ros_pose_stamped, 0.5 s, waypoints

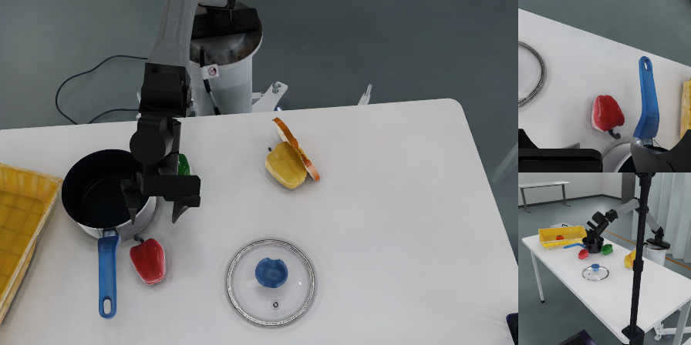R 555 -203 92, 67 -24 -71, 0 -95 31, 73. Camera 973 -88 971, -48 10 -87, 18 98 1
pose: {position: {x: 0.5552, y: -0.2027, z: 0.0917}, orientation: {x: 0.922, y: 0.056, z: 0.352, w: 0.149}}
gripper: {position: 0.0728}

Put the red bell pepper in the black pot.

pose: {position: {x: 0.6006, y: -0.2154, z: 0.0727}, orientation: {x: 0.916, y: 0.057, z: 0.365, w: 0.157}}
gripper: {position: 0.0734}
